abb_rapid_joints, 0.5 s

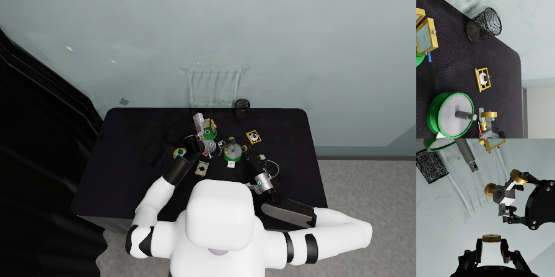R joints 31 60 -80 -114 -112 44 20, 451 -130 199, 91 41 7, -40 81 43, 27. L joints -29 14 30 -98 -117 33 62, 493 -50 166, 44 -64 -64, 9 -67 73, 30. Camera -100 23 1249, 50 3 -87, 5 -100 0
T_ROB_R: MoveAbsJ [30.6,60.1,-79.6,-113.7,-112.1,43.7,20.4], vmax, fine, tool0;
T_ROB_R: g_MoveTo 27.3;
T_ROB_L: MoveAbsJ [-29.3,14.0,30.1,-97.9,-117.0,32.7,61.7], vmax, fine, tool0;
T_ROB_L: g_MoveTo 30.0;

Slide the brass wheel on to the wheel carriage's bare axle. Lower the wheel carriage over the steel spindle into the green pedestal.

T_ROB_R: MoveAbsJ [30.6,57.4,-79.7,-109.2,-118.4,47.0,17.6], vmax, fine, tool0;
T_ROB_R: g_MoveTo 0.0;
T_ROB_L: MoveAbsJ [-30.2,15.5,31.7,-98.0,-118.0,31.3,60.7], vmax, fine, tool0;
T_ROB_L: g_MoveTo 0.0;
